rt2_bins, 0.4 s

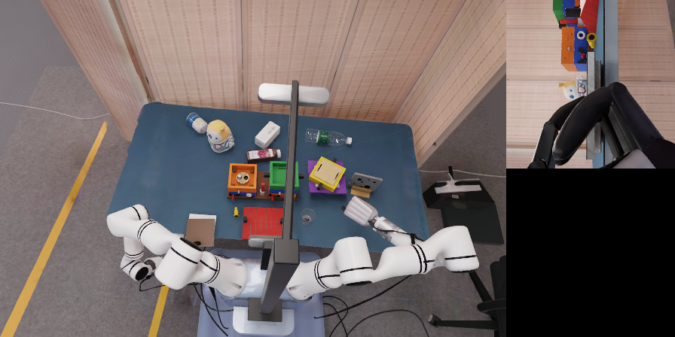R 289 -350 156, 27 -5 -96, 47 88 8, 30, tips -17 92 122, -33 117 147, -32 73 91, -46 74 76, -62 80 65. L 180 261 14, 89 -46 0, 0 0 -100, 8, tips 14 93 110, 41 106 143, 35 74 84, 48 75 70, 64 78 60. Camera -183 38 1301, 49 1 -87, 4 -100 1

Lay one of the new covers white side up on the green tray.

0 128 128 128 128 128 128 160 128 128 128 128 128 128 128 128 128 128 128 128 128 128 128 128 127 145 128 128 128 255 128 128 128 128 128 128 128 128 128 128 128 128 128 128 128
